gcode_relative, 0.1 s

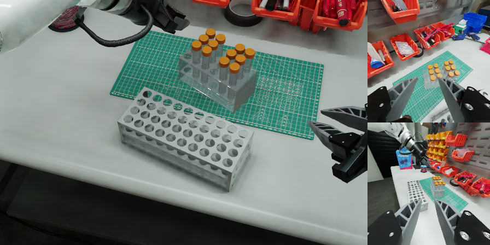R 438 -114 238, 57 72 -40, 80 -60 6, 26. L 656 155 206, 56 -47 -69, -65 -76 -1, 44. Camera 13 0 765, 58 13 -80, 21 -98 0

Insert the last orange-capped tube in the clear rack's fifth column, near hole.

T1 G91 G1 X0.0 Y0.0 Z0.0 A0.0 B0.0 C0.0 S26.7
T2 G91 G1 X-1.2 Y2.1 Z3.1 A-0.2 B0.1 C-0.2 S44.5
